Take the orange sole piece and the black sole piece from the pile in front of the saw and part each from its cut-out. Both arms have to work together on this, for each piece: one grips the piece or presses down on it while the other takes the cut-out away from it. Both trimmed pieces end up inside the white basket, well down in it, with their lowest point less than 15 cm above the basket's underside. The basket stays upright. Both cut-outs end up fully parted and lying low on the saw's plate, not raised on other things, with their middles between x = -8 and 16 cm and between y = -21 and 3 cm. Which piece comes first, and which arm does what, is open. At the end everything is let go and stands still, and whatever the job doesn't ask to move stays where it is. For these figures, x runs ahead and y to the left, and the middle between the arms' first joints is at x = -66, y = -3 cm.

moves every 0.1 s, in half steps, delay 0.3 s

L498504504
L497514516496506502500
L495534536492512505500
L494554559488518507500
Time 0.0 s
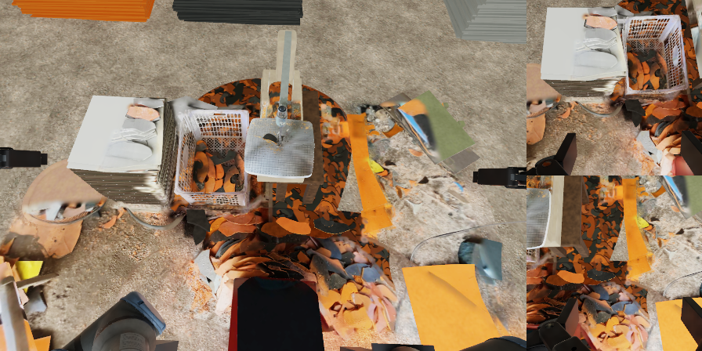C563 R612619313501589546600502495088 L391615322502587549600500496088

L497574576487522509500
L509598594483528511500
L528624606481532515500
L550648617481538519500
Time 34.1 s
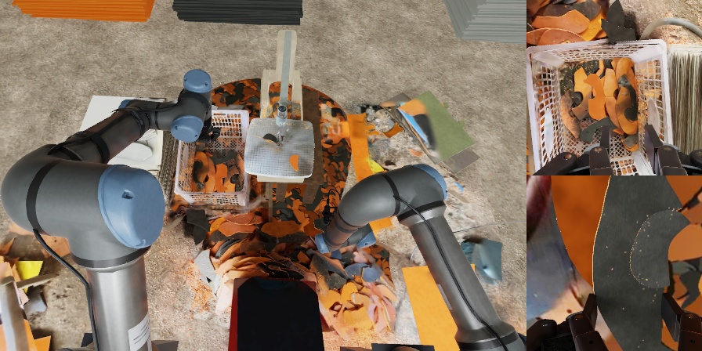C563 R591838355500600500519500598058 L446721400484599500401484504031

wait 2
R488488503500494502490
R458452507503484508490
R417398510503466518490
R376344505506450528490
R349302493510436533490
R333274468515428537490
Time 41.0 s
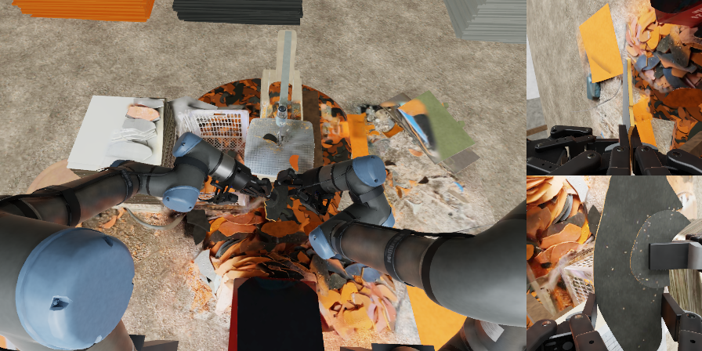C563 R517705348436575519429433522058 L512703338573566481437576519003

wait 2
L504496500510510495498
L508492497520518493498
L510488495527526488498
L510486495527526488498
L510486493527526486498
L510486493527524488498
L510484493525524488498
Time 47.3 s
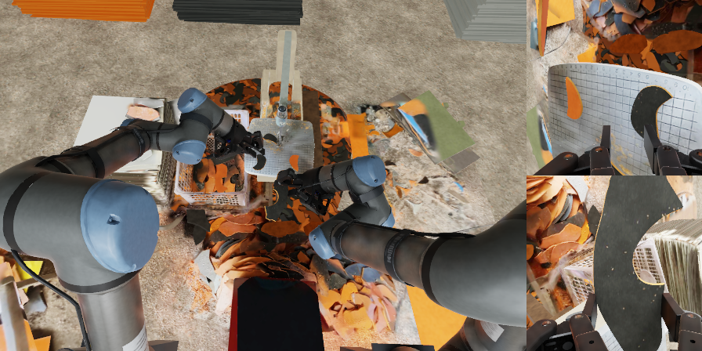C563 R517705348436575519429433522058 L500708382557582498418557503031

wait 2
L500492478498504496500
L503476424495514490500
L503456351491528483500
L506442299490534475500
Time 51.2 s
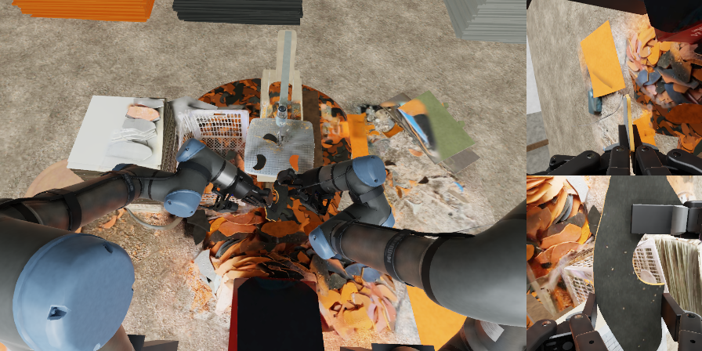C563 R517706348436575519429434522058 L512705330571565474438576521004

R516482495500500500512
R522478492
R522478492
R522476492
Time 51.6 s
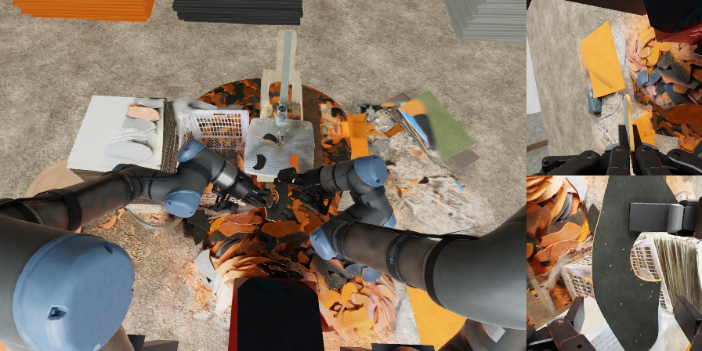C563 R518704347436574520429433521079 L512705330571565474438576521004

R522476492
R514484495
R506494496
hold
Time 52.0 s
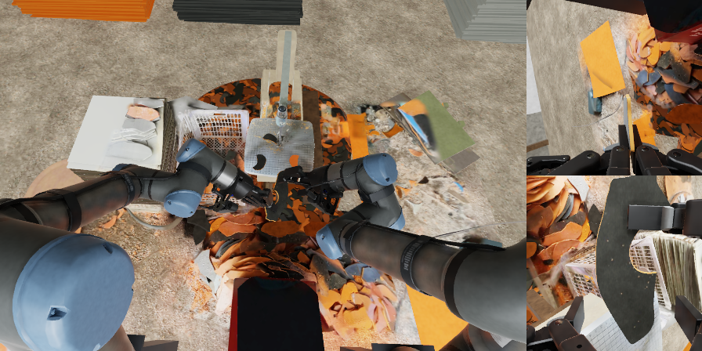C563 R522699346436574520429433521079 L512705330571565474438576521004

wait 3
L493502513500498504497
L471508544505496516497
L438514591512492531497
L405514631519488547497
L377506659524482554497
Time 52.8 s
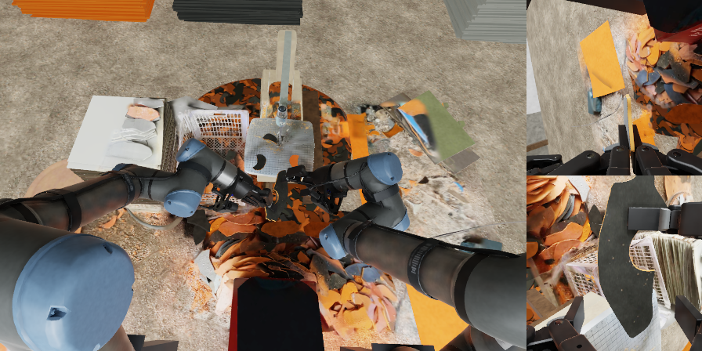C563 R523698346436575520429433521079 L511705332570567475436574521004

L356490671526478558497
L346474669526476558497
L352460651524476552497
L376458621519478543497
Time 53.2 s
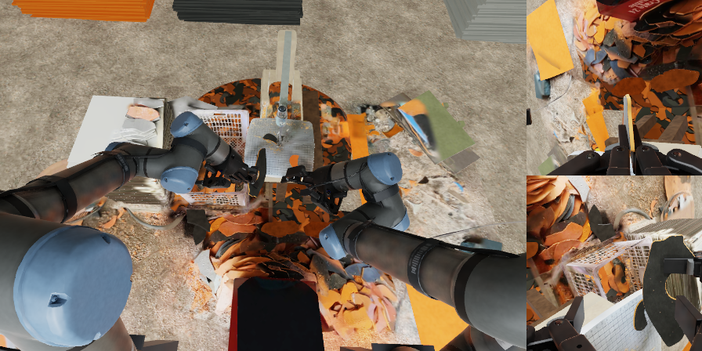C563 R523698346436575520429433521079 L490706359546588492414547522004

L417470576512484527497
L462488535505492512497
L491500509
hold
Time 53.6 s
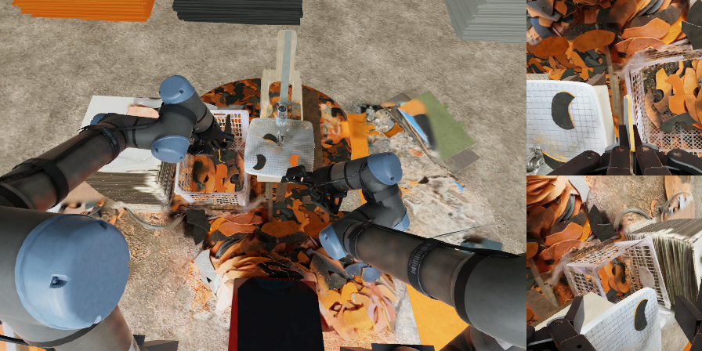C563 R523698346436575520429433522079 L468699382519598509403518514004

hold
hold
hold
hold
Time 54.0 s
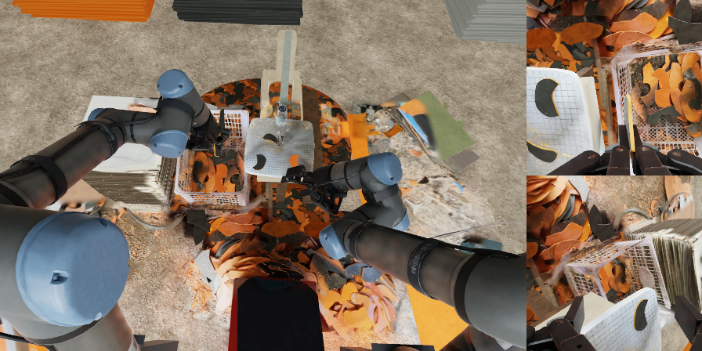C563 R523698346436575520429433522079 L466698383518598510402517513004

hold
L498506506
L496522524498500504497
L490546553499498508497
L486572579497498512497
L481600598495496516497
L478626610493496519497
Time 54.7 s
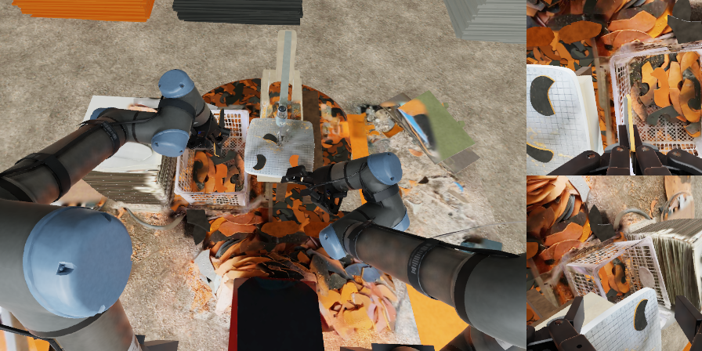C563 R523698346436575520429433522079 L466702387516598509402515512004

L472654614492494523497
L470678610492496523497
L465700603492496525497
L464718589494496525497
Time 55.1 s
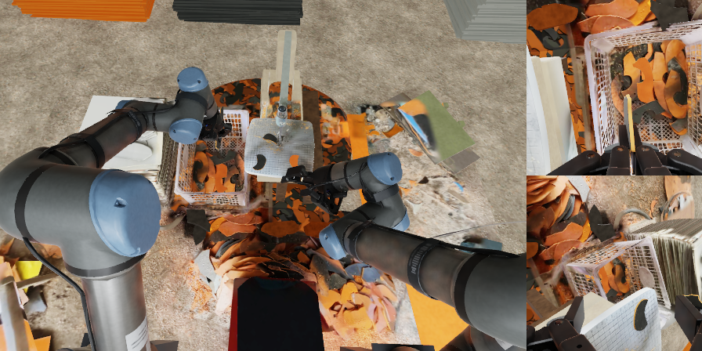C563 R523698346436575520429433522079 L461723407505600506401504509004

L461728571494496527497
L459730549494496527497
L458724527494496525497
L459714509494496523497
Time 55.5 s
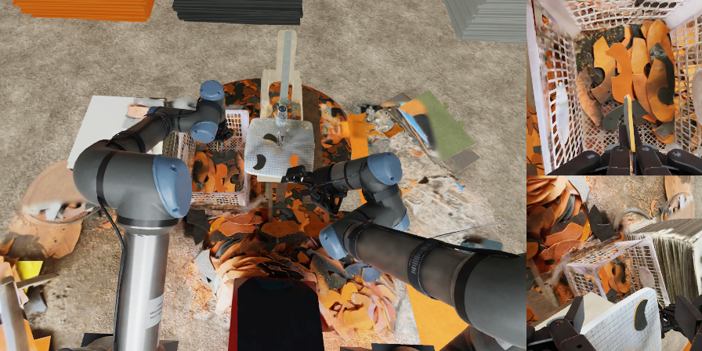C563 R523698346436575520429433522079 L455761424489599502401489507004

L459696493494498523497
L465670482495498520497
L470638476497500516497
L478604477497500510497
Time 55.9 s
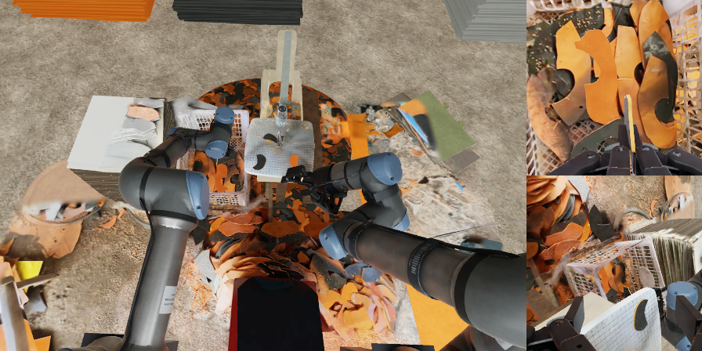C563 R523698346436575520429433522079 L447800428474596498404474505004

L485564483498500506497
L493528490
L498508496
hold
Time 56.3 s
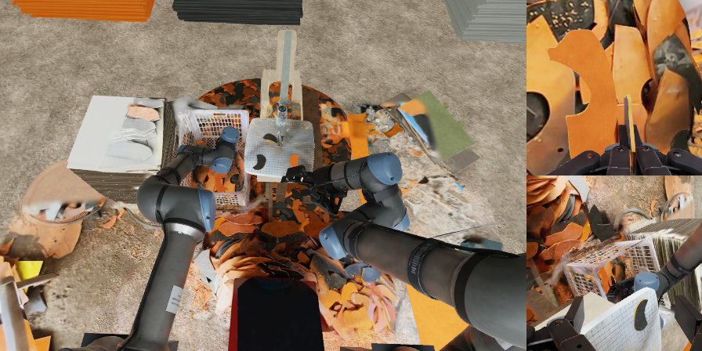C563 R523698346436575520429433522079 L442821424466594496406466505004

hold
hold
hold
L500498498500500500536
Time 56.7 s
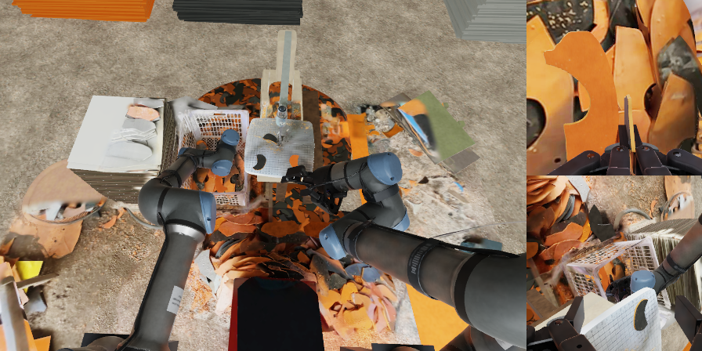C563 R523698346436575520429433522079 L442822424466594497406466505004

L500496498500500500536
L500486500500500500536
L502472506500500500524
L502464504500500500511
L502462502
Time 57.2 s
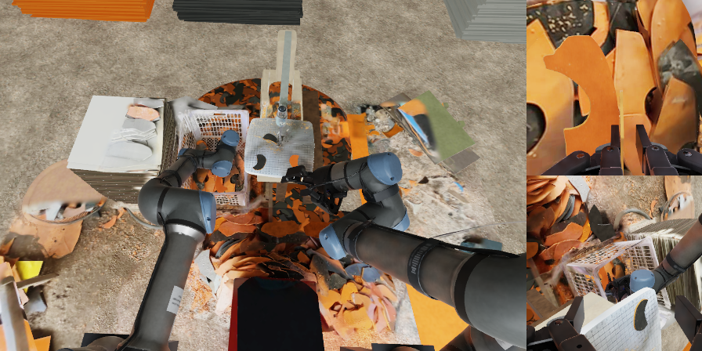C563 R523698346436575520429433522079 L442822423466594496406466505029

L500462502
L500462504
L500474504
L502484506
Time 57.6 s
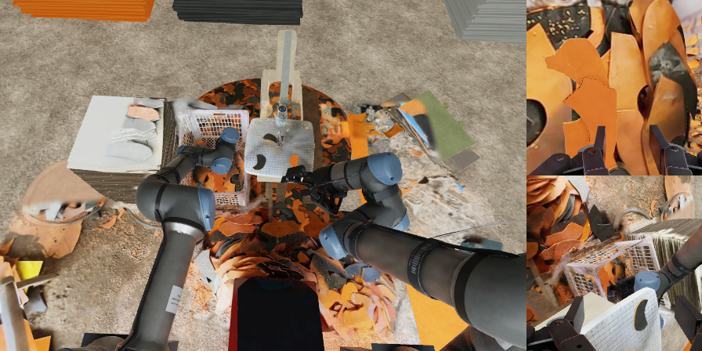C563 R523698346436575520429433522079 L442816423466594496406466505040

L502494504
L500494504
hold
L500496504
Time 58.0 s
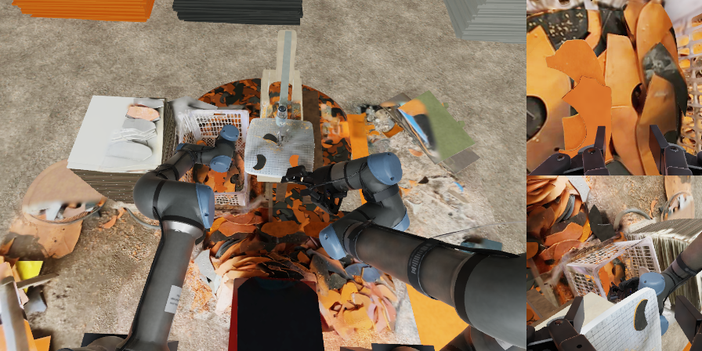C563 R523698346436575520429433522079 L442813423466594496406466505040

L500496504
L500496502
hold
hold
hold
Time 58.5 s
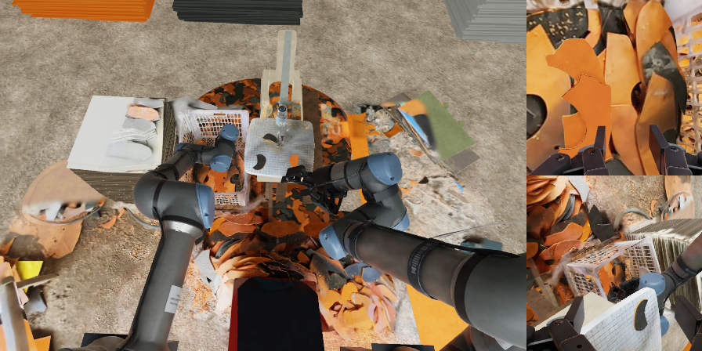C563 R523698346436575520429433522079 L442813424466594496406466505040

hold
L502486502
L506442504502500498500
L510382501504500496500
L514328493505500492500
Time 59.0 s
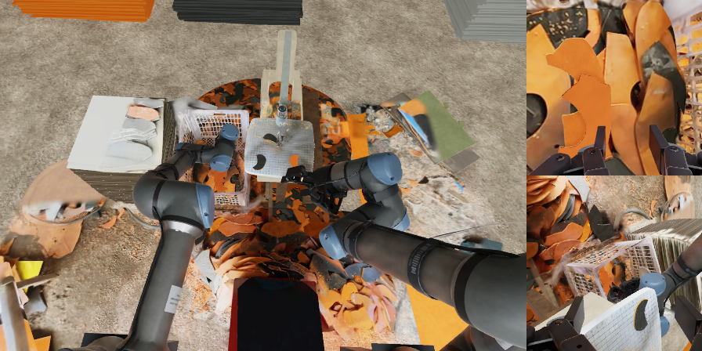C563 R523698346436575520429433522079 L442813424466594496406466505040

L512300477505500492500
L509296459505500490500
L506314445503500492500
L504350444503500492500
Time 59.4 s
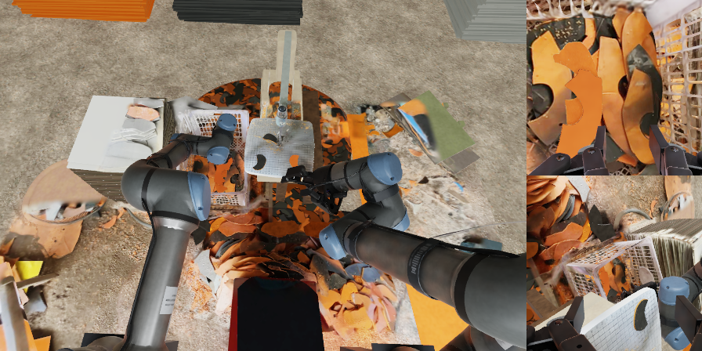C563 R523698346436575520429433522079 L444791423469595498405469504040

L503402458
L501458480
L500490496
hold
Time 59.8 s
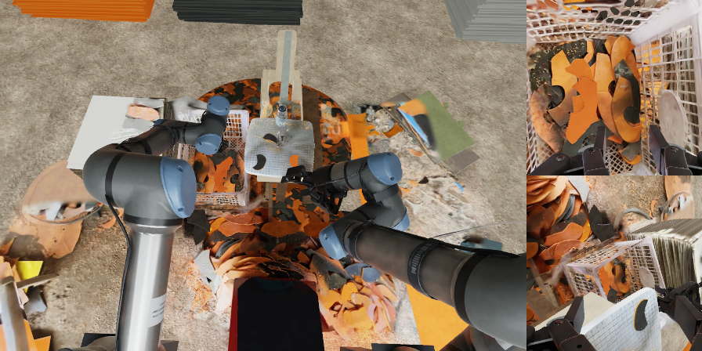C563 R523698346436575520429433522079 L445757413474597501403474504040

hold
hold
hold
hold
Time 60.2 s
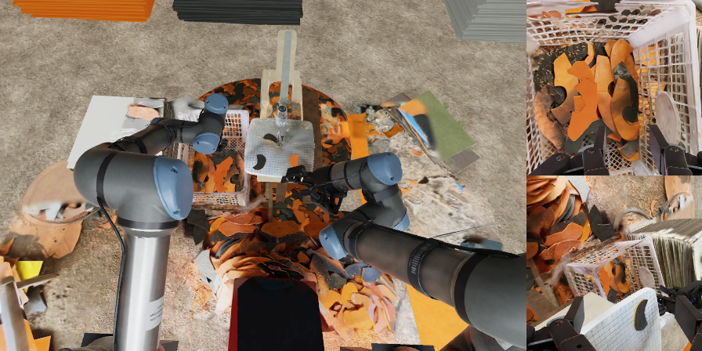C563 R523698346436575520429433522079 L445756413474597501403474504040

hold
hold
hold
hold
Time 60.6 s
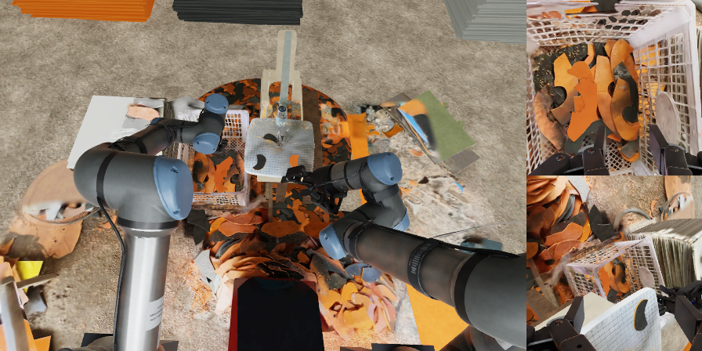C563 R523698346436575520429433522079 L445756413474597501403474504040

hold
hold
hold
hold
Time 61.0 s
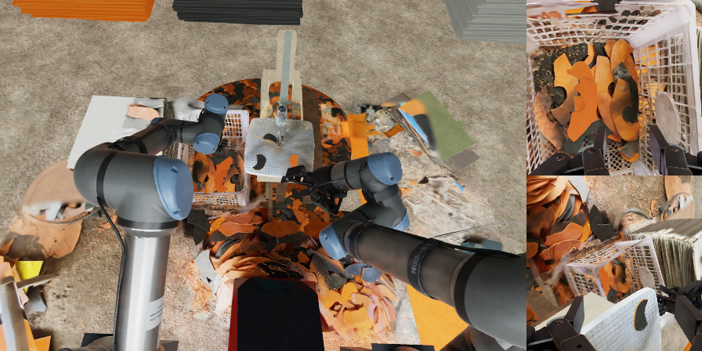C563 R523698346436575520429433522079 L445756413474597501403474504040

done
